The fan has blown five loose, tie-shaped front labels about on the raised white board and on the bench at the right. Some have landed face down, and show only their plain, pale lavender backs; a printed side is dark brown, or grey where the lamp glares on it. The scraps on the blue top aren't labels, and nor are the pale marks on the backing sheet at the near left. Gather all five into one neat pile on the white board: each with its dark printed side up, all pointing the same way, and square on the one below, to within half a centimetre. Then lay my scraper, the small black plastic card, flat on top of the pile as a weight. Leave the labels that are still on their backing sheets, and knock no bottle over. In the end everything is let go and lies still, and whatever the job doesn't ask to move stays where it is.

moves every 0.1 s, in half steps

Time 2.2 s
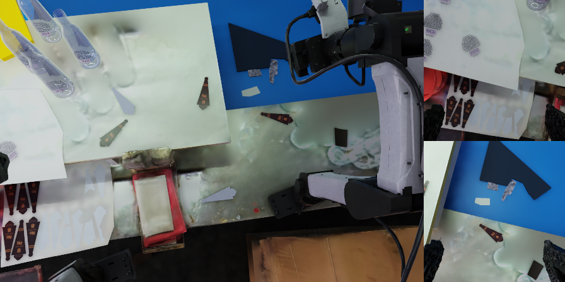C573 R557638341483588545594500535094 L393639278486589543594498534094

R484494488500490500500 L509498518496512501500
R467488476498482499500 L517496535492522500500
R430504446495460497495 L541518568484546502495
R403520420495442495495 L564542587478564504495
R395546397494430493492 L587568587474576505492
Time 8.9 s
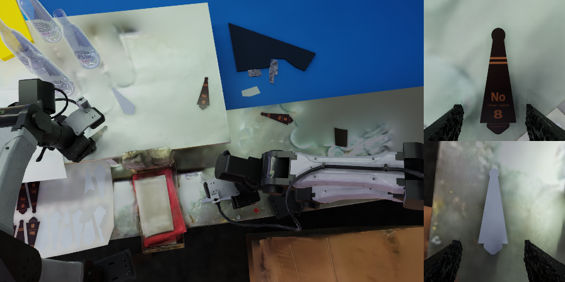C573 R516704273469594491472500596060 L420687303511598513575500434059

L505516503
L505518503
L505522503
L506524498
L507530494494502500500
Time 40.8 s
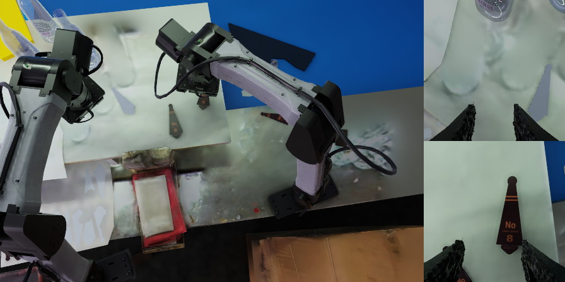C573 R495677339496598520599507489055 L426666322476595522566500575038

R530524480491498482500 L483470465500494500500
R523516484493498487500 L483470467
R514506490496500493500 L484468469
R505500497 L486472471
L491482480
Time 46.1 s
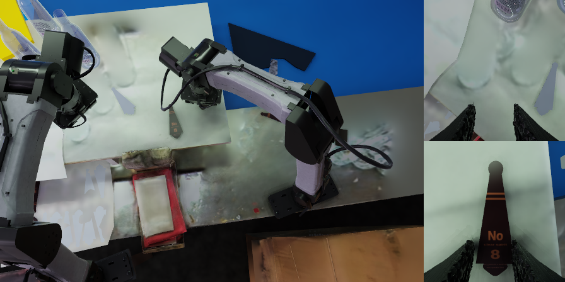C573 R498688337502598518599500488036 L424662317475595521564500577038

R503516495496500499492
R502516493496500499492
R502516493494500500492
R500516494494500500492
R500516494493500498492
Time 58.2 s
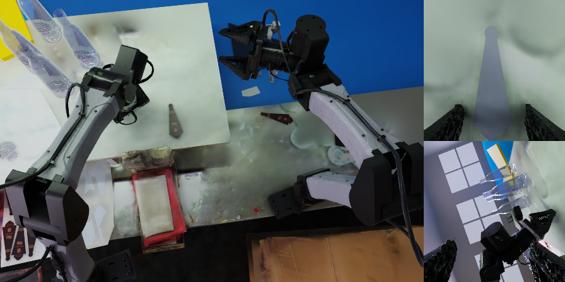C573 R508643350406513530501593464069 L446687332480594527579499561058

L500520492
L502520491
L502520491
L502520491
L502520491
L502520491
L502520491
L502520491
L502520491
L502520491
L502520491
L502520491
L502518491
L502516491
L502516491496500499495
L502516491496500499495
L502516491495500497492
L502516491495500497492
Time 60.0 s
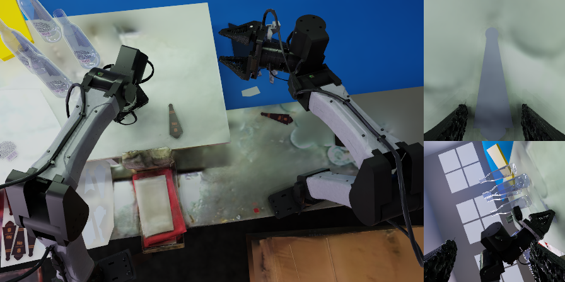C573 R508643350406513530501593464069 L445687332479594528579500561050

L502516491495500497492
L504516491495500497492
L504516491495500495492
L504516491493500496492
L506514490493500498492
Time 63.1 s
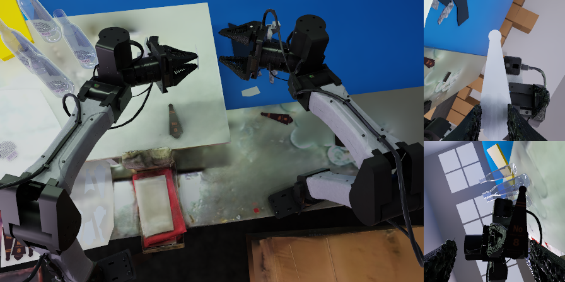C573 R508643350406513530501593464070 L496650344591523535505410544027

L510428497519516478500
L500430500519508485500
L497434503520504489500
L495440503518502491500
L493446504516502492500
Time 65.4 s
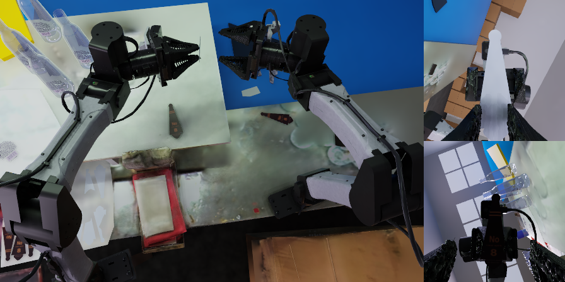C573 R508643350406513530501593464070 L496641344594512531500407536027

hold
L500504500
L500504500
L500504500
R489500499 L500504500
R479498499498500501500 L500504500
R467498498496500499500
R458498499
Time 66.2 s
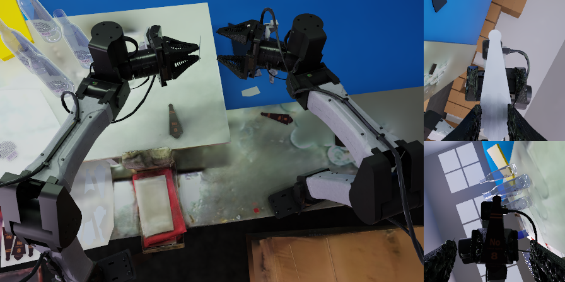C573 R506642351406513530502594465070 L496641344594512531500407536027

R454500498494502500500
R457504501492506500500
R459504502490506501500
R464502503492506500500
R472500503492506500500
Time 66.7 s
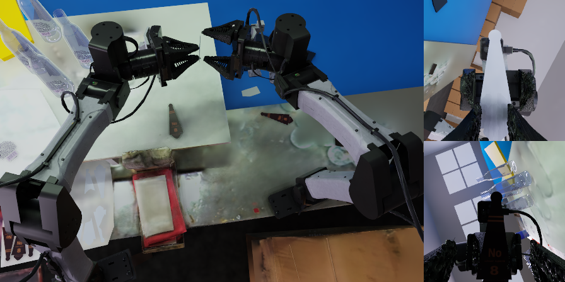C573 R498643350406515530503593463070 L496641344594512531500407536027

R478500502494506500500
R486502502494504502500
R490504501494504502500
R491506498494502502500
R493504496
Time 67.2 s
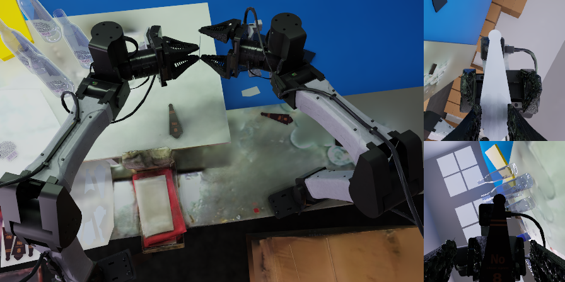C573 R497642351407515532502593462070 L496641344594512531500407536027

R493502496
R493502496
R493502496
R495502497
hold
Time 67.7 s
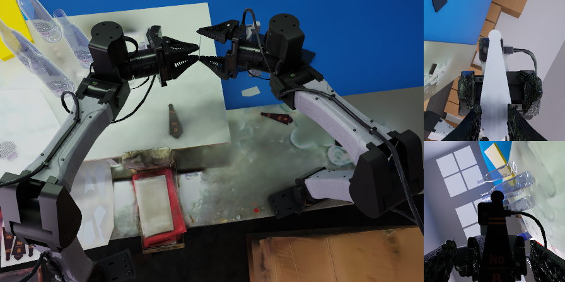C573 R496642350406515532502592461070 L496641344594512531500407536027

hold
hold
R500502500500500500495
R500502500500500500495
R500502500500500500492
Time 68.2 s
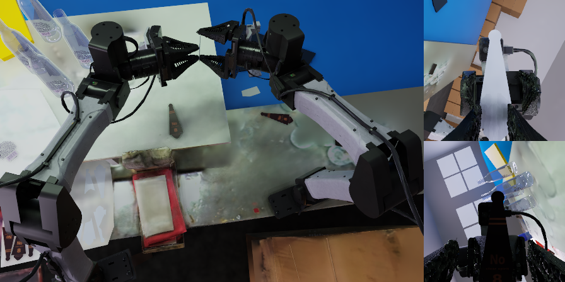C573 R496642350407515532501592461064 L496641344594512531500407536027

R500502500500500500492
R500504500499500498492
R500504500499500498492
R500504500499500498492
R502504499499500498492
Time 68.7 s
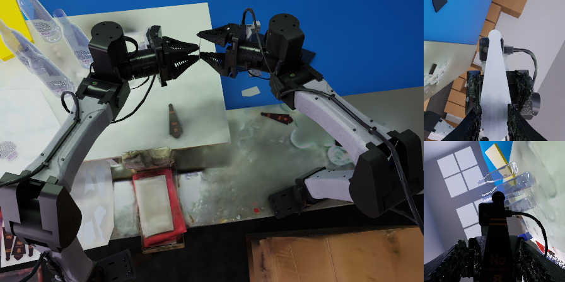C573 R496642351407515532501592461050 L496641344594512531500407536027

R501504498499500498492
R499504498499500498492
R499504498499500498492
R501502498500500500492
R502502499500500500492
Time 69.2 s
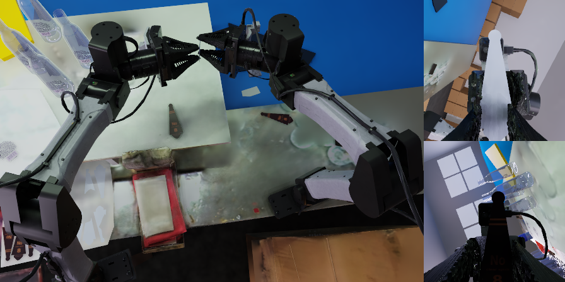C573 R496642351407515532501592461036 L496641344594512531500407536027

R502504499500500500492
R502502499500500500492
R502502499500500500492
R502500499500500500492 L500506500
R502498499500500500492 L502506499
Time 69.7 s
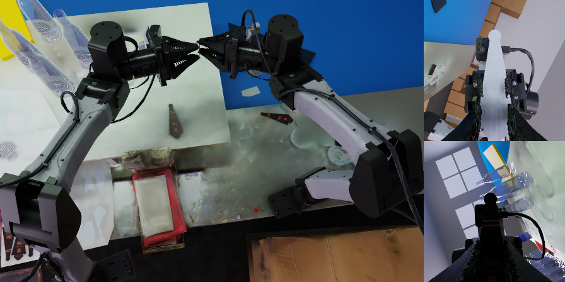C573 R496643350407516532502591459022 L496641344594512532500407536027

R500496500502500501492 L502506499
R500494500502500501492 L500504500
R500494500502500501495 L500504500
R500494500502500501495 L502506499
R500494500502500501506 L500504500
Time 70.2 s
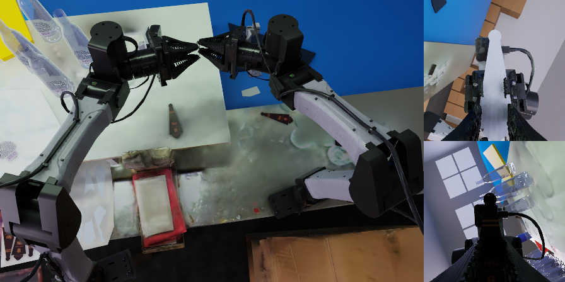C573 R496643350407516532502591459022 L496641344594512532500407536027

R500494500 L500504500
R500496500 L500504500
R500496500 L502504499
R500496500 L502504499
R500496500 L502504499
R500496500
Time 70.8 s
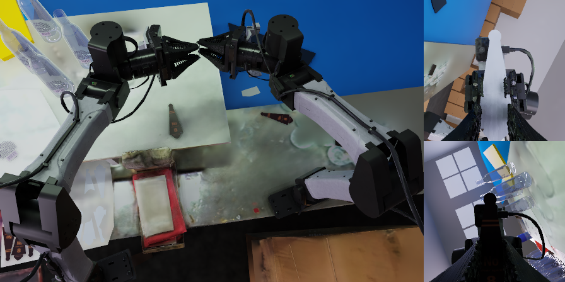C573 R496643350407516532502592460022 L496641344594512532500407536027

R500496500 L500504500
R500496500 L500504500
R500496500 L500504500
R500496500
R500496500 L500504500
L500504500
R500496500 L500504500498500501523
R500496500 L500504500498500501523
L500502500500500500514
R502506499
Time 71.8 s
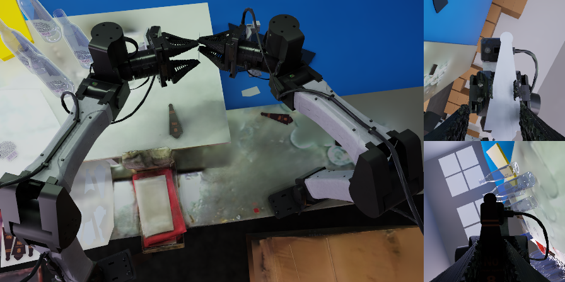C573 R496642351407514533501593462022 L496641344594512532500407536048

R502508499
R501506498
R510506497 L490496501
R520506499 L478498502
R508526500494500483500 L446484508500496500500
R498548501491502467500 L415472516500492500500
R465578486493500440500 L381444521502482499500
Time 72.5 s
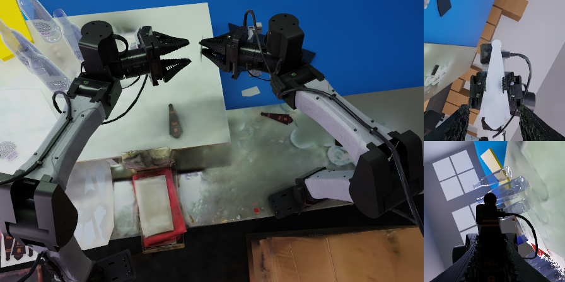C573 R497645351408522533507591460022 L488643346593513534499408539048

R443598478498498420500 L363414521506476500500
R440622460499492403500 L360380512510474499500
R464646449501490392500 L362358503513472501500
R497644441506486389500 L366354492513472501500
R515628432512478387500 L367362483509470502500
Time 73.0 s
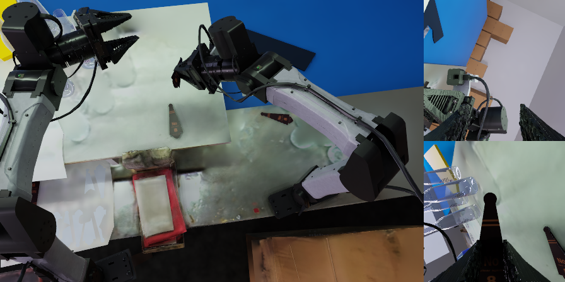C573 R482660341427562528554578468022 L460626351584513552491408537048

R531606430519470390500 L378380476505472503500
R541590429521464391500 L389394471502474501500
R556576430524460393500 L420418471502480501500
R565564431524458394500 L443434472502484501500
R569550441524458401500 L472450478502490501500
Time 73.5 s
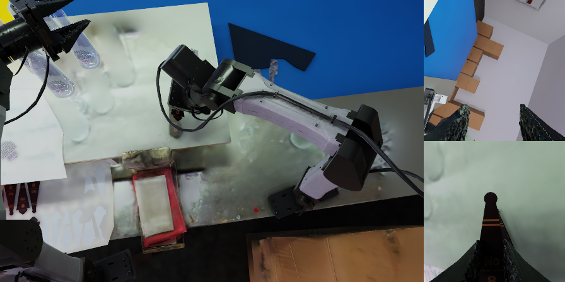C573 R483671326463589527592539497022 L441614349576513564486408536048

R572540450523458407500 L487458483504494501500
R566534466519468423500 L492460486507496502500
R560528476514476436500 L492460486507496502500
R548532485509486454500 L492460486509496502500
R537532490504492468500 L493458487509496502500
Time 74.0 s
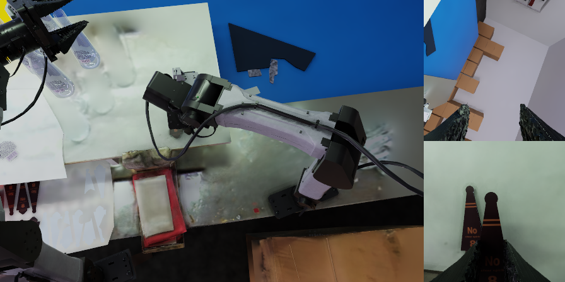C573 R487675320485593533598510517022 L441613348576514564485408537048

R529534492502496475500 L493460487509496502500
R529540490500498477500 L494468491507496502500
R530544488498498476500 L497486497
R526542489498498478500 L497502503
R521532494499498482500 L498512507
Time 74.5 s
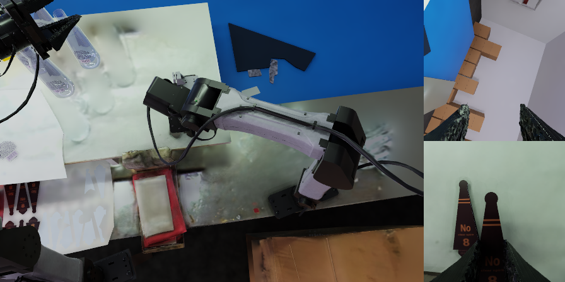C573 R488677318488594533598507518022 L440607346575511565486406533048

R521530494499500482500 L498512507
R520528497499500482500 L498510507
R520528497499500482500 L498510507
R520528497500500484500 L500510506
R519524495500500484500 L500510506
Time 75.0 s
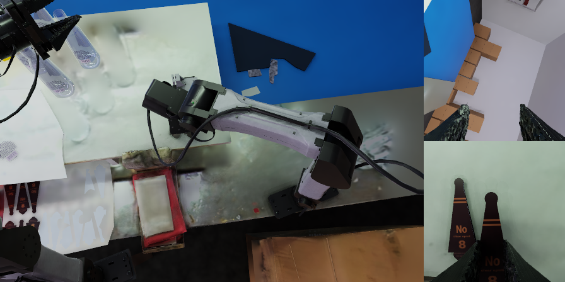C573 R489680318491594533598503518022 L440607346575512566486407533048

R517516495499500488500 L499508504
R512506497500500492500 L499508504
R512502497 L499508504
R510500497 L501508504
R506500498 L501508504
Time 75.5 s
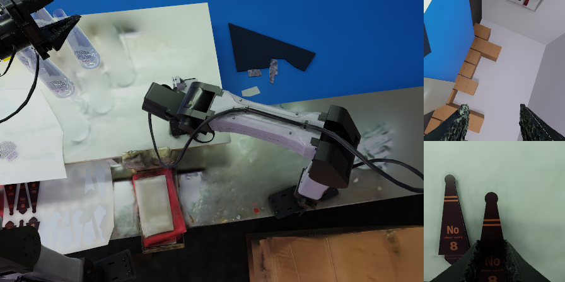C573 R490681318494594533598499518022 L440607346575512566486407533048

L501508504
L501508504
L501508504
L499508504
L501508504
L501508504
L499506504
L501506504
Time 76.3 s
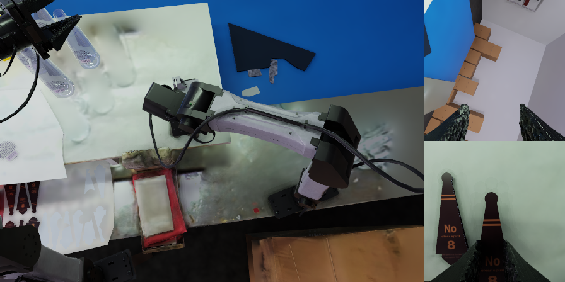C573 R491681318495594533598499518022 L440608346575512566486407533048

L501504502
hold
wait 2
R485500504
R471500508
R456498512
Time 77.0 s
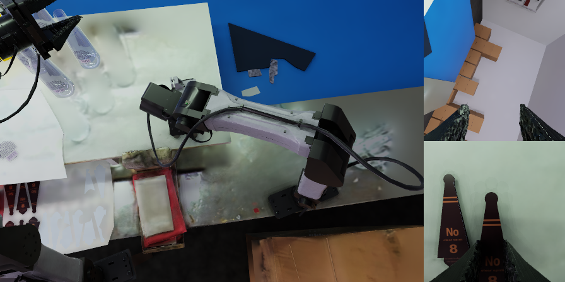C573 R489682319496594533598498518022 L440608347575512566486407534048

R447492512
R449490511
R453490508
R466494505
R476494502
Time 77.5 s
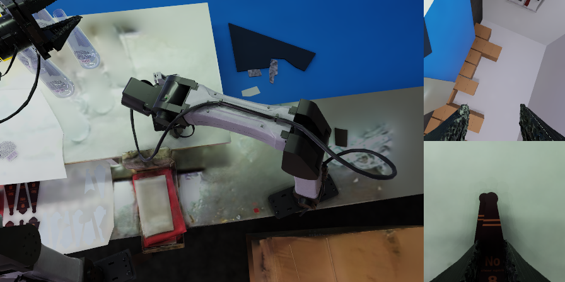C573 R480682322495594533598499519022 L440608347575512565486407534048

R487500499
R491504498
R495508497
R495512497
R496516499
R496518499
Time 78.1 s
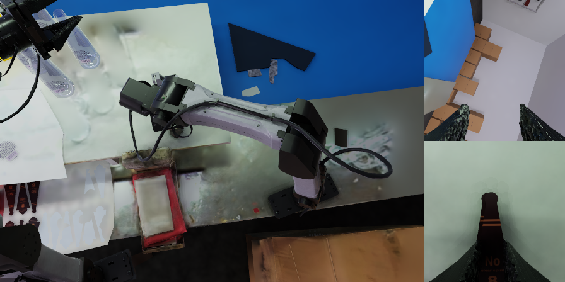C573 R479683321496594532598498519022 L440608347575512565486407534048

R496516499
R494512500
R494512500
R494512500
R494512500
R492508500
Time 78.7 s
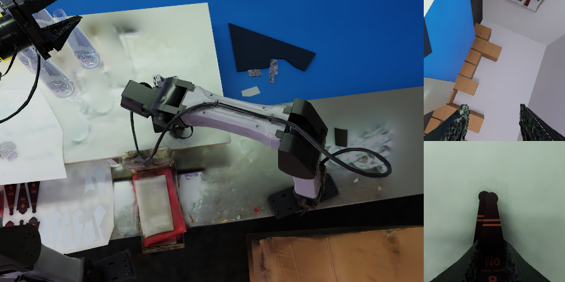C573 R479685321496595532598497519022 L440608347575512565486407534049

R492504500
R496502501
hold
hold
hold
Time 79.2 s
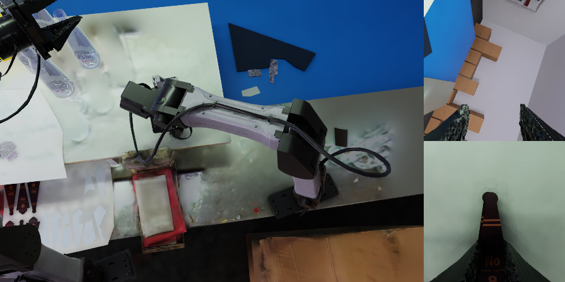C573 R479685321495594533598499519022 L440608347575512565486407534049

hold
R500498500500500500518
R500498500500500500518
R500498500500500500512
hold
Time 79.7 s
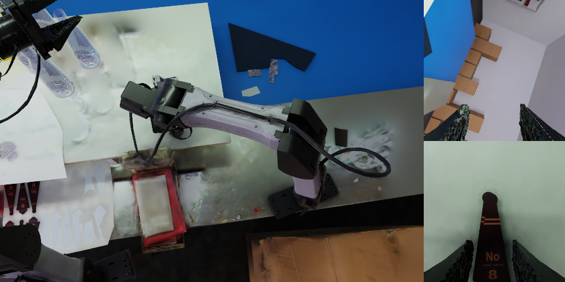C573 R478685321495594533598499518039 L440608347575512565486407534049

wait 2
R500486500
R500474500
R500452500
R498432501
R528430511498494494500
R559440520495486487500
R608458532491472475500
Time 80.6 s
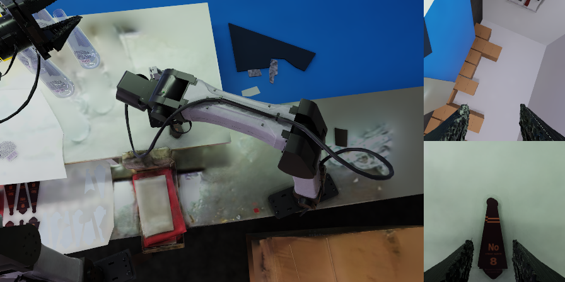C573 R480677323495594533598497521039 L440608347575512565486407534049

R642458545489462472500
R664462542485450473507
R666474527479442475507
R658496512473434476506
R650512504472428478500
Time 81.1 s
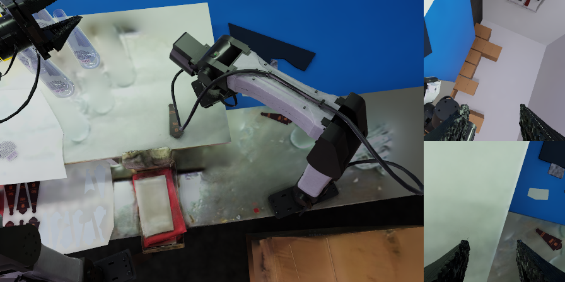C573 R511676335508596526589482542046 L440608347575512565486407534049

R645528495469424483500
R639532493468420490500
R626540490471418499506
R615546490473416507506
R604558485477414514506
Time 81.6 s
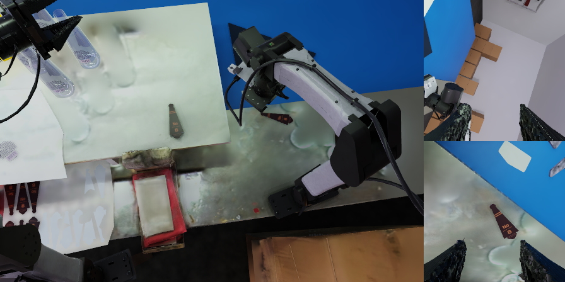C573 R544687335514599507565485574053 L440608347575512565486407534049

R595566485480412520500
R573568487485418522500
R556568494490424525500
R525552502498438525500
R507540504504452524500
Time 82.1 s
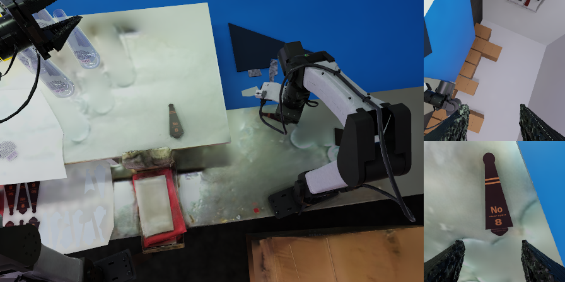C573 R562703331509600497535499594055 L440608347575512565486407534049

R488520509506468521500
R484506508505480519500
R481496507504488515500
R484496502502492514500
R485496498500494515500
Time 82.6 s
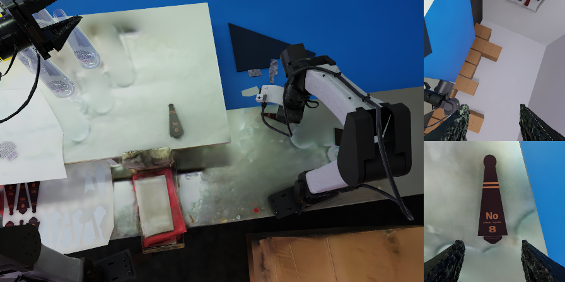C573 R562705332506600500526498597055 L440608347575512566486407534049

R484496496500494515500
R487496497499496513500
R489496497500498508500
R493496498
R498496499
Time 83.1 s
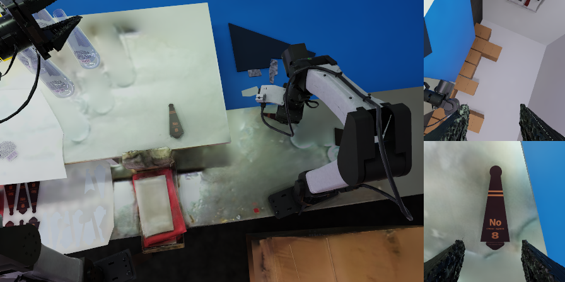C573 R560705332501600500524500597055 L440608347575512566486407534049

R499496498
R502496499
hold
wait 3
R502508508504500499500
R502516516508502500500
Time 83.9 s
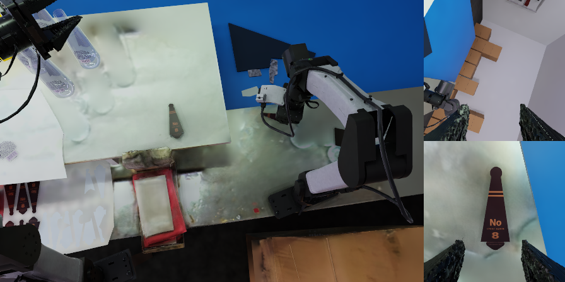C573 R560705332500600500524499597055 L440608347575512566486407534049

R505526513506502500500
R507530511
R506530507502500499500
R505530503498500499500
R503526503
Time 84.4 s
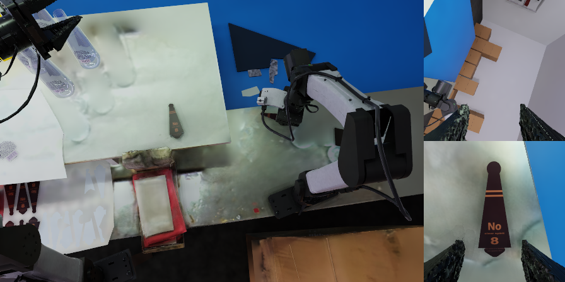C573 R561709332500600502525498597055 L440608347575512566486407534049

R501524504
R501522502
R501520504
R501522504
R501522504
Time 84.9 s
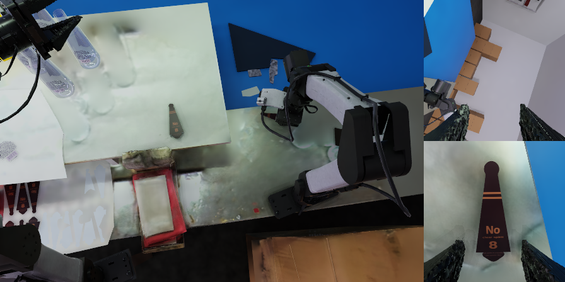C573 R561710332500600502525498597055 L440608347575512566486407534049

R499524504498498499500
R499524504
R500528500
R501530496496498499500
R501526496
